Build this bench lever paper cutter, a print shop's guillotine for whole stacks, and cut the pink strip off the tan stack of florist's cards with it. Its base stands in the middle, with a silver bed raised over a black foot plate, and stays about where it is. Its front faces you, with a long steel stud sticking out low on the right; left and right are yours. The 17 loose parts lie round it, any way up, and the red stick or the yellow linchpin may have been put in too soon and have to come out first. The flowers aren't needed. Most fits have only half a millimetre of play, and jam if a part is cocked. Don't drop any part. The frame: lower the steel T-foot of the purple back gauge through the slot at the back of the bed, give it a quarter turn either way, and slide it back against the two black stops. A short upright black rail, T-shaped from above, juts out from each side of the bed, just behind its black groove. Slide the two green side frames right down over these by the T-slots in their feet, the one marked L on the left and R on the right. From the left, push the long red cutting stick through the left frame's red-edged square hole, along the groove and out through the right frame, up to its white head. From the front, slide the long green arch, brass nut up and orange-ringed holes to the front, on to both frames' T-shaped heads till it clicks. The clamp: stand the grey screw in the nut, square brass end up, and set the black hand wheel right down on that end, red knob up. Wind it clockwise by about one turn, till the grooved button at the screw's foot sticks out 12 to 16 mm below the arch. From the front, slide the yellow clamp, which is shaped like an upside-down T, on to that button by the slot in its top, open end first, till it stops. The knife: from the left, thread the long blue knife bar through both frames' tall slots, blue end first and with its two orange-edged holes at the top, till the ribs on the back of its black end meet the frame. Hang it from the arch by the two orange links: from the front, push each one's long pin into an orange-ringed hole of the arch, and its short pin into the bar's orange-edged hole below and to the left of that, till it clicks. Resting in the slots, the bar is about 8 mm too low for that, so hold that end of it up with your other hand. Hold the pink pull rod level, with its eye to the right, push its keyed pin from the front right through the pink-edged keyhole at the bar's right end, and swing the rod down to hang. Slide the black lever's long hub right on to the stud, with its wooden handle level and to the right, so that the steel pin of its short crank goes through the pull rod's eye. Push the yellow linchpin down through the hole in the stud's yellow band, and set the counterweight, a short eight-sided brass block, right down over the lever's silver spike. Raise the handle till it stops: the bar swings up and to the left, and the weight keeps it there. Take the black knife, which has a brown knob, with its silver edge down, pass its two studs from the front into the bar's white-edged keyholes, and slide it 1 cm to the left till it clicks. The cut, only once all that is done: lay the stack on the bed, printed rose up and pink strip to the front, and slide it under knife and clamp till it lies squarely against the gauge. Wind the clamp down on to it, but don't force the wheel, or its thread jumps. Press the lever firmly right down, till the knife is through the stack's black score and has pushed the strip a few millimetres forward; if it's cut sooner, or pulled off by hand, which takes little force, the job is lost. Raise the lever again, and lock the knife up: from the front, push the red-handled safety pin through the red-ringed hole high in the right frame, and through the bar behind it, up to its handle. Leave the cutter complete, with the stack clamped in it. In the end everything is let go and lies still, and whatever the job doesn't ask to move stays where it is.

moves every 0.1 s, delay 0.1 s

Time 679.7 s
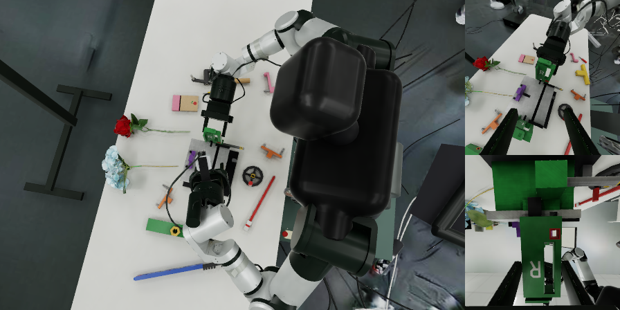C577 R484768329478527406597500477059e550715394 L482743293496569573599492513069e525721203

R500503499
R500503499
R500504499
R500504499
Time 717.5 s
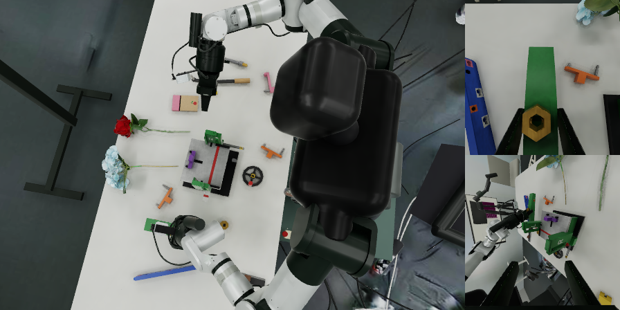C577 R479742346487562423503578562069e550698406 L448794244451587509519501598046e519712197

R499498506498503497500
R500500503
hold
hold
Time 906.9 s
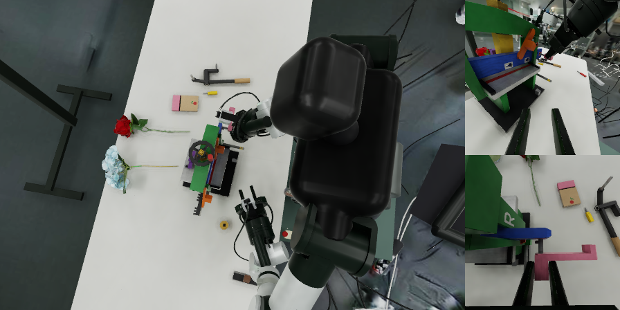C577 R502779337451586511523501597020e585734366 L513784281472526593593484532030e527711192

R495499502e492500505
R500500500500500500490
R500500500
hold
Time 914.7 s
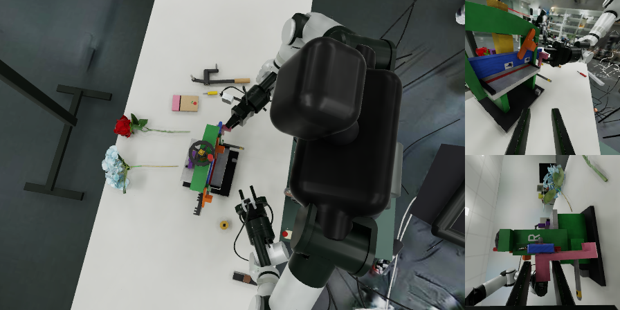C577 R497779338431503428501600503030e559716396 L513784281472526593593484532030e527711192

R517500524504499499500
R519501531507498498500
R511502537517495496500
R504503537525493494500
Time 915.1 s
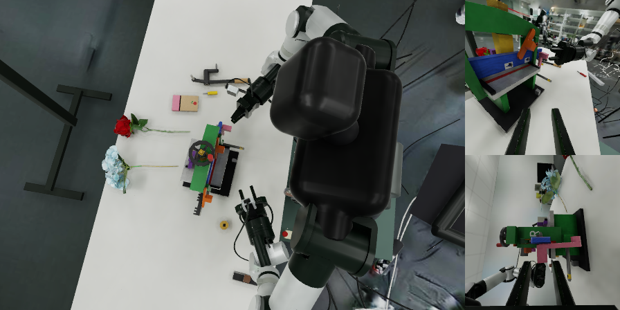C577 R503779347433510427503599511030e561711401 L513784281472526593593484532030e527711192

R496499542529492495500
R496499542529492494500
R495501543530492494500
R495502543530491494500
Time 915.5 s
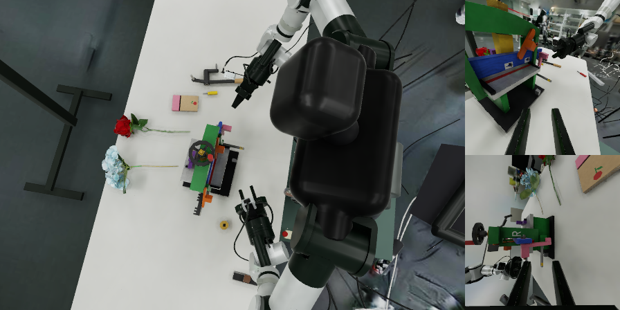C577 R503781362444546431509586550030e559693411 L513784281472526593593484532030e527711192

R494506543529491494500
R493509542529492495500
R494514541529492495500
R494518541529492494500
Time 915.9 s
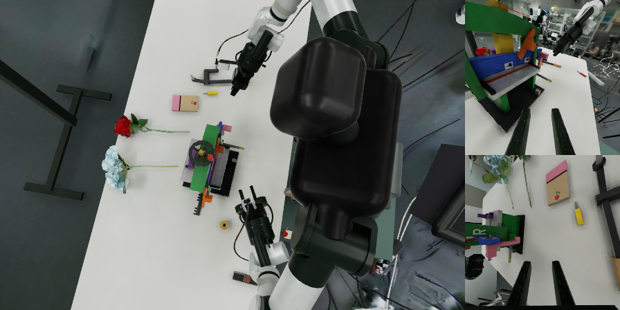C577 R503786380457577452508556582030e554680414 L513784281472526593593484532030e527711192

R493520540529491494500
R492521537528491498500
R494512521516495500500
R500504504504499500500
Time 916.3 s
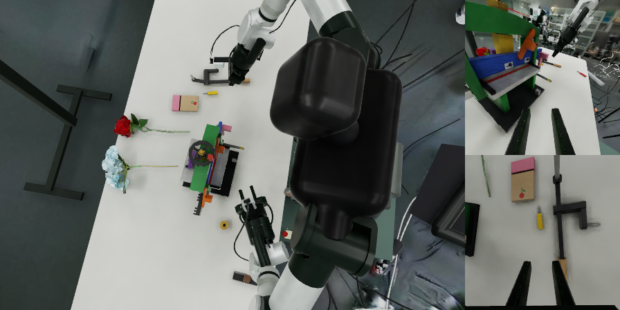C577 R501794395466592481501520598030e546677411 L513784281472526593593484532030e527711192

hold
hold
hold
hold
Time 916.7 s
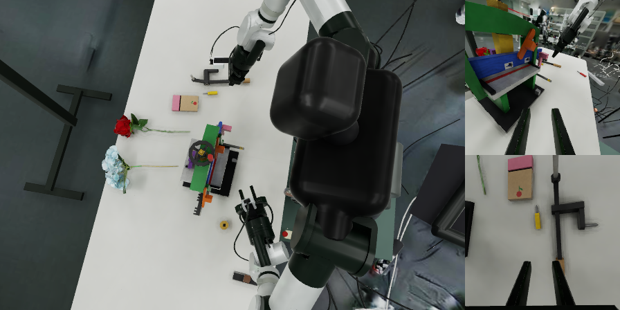C577 R501795395466593483501518598030e545677411 L513784281472526593593484532030e527711192

R501503505503498500500
R502506508507495500500
R500510513511496498500
R497513517514497496500
R496509514510500495500
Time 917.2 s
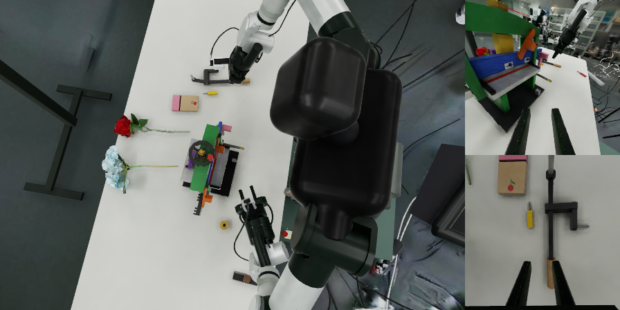C577 R501798400469595493495506600030e544678410 L513784281472526593593484532030e527711192

R497504509504501495500
R498501505501501497500
R498500502
hold
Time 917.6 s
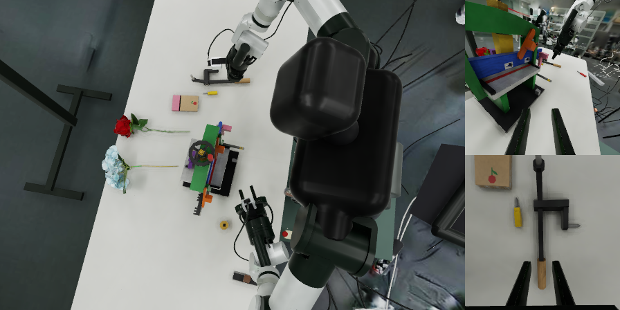C577 R501799403474597499496500600030e541680409 L513784281472526593593484532030e527711192

hold
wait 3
R498510500
R495520499
R495527497
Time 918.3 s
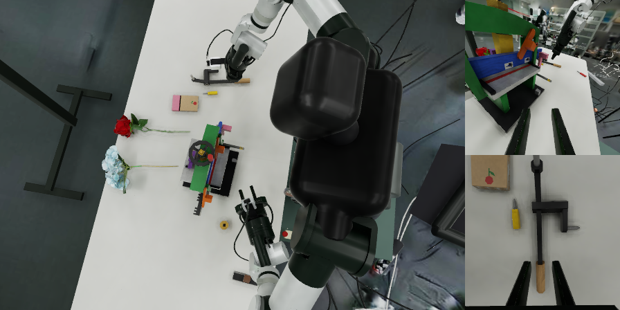C577 R499802404474596500496499600030e540682407 L513784281472526593593484532030e527711192

R495529497
R497523498
R499517497
R500508499
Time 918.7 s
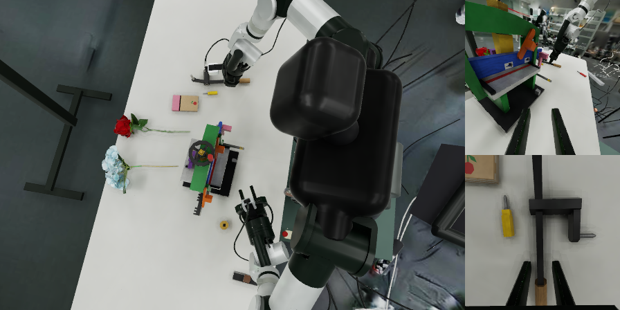C577 R497811404474596500496499600030e537691403 L513784281472526593593484532030e527711192

R502503499
R501501500499500500469
R501501500499500500469
R501501500500500500483
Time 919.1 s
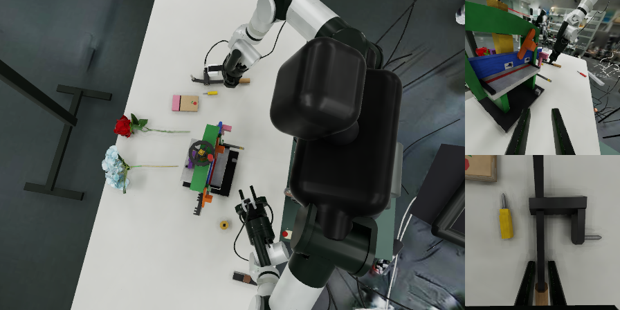C577 R496812403474597499496500600013e537692402 L513784281472526593593484532030e527711192

R502501500500500500490
R502500500500501500490
R502500500500501500490
R502493500
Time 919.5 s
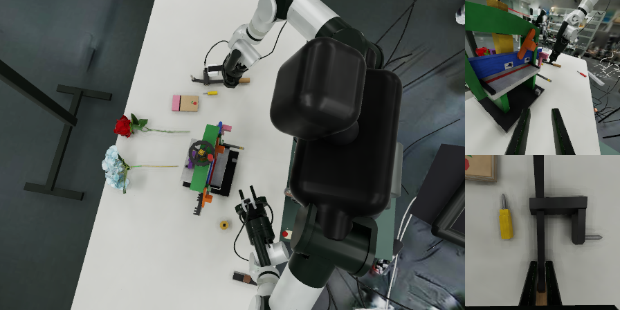C577 R496812403474596499495499600010e538692403 L513784281472526593593484532030e527711192

R502485500e508488510
R501474501
R501468502
R499472502
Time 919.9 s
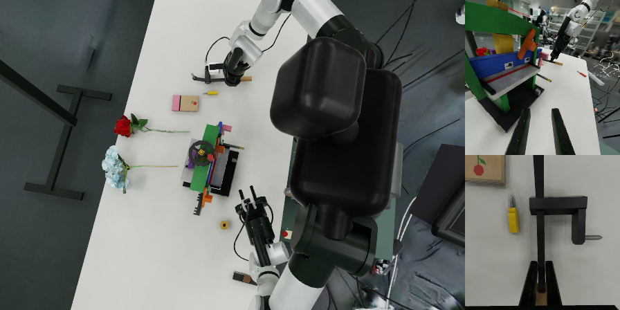C577 R498806403475597499496500600010e541688406 L513784281472526593593484532030e527711192

R499480502e516490511
R499489501e513497507
R502497502
R502500501
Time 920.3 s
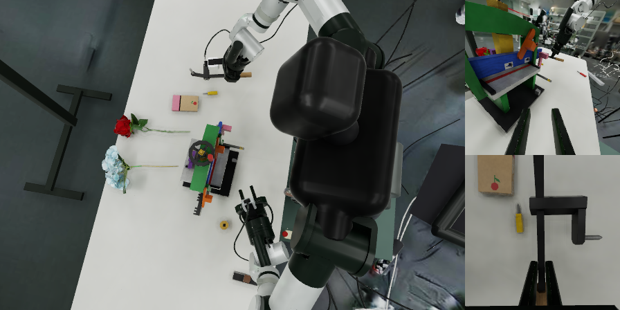C577 R498799403474596499496499600010e546683410 L513784281472526593593484532030e527711192

hold
hold
R507494496499498500490
R514489493499496500490
R528480487500494500490
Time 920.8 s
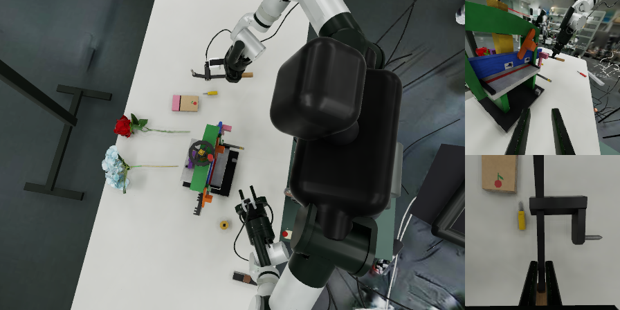C577 R500798402474597498493500600010e548681411 L513784281472526593593484532030e527711192

R538473481500492500490
R546472473499487500490
R548472469500484501490
R546480460500479501490
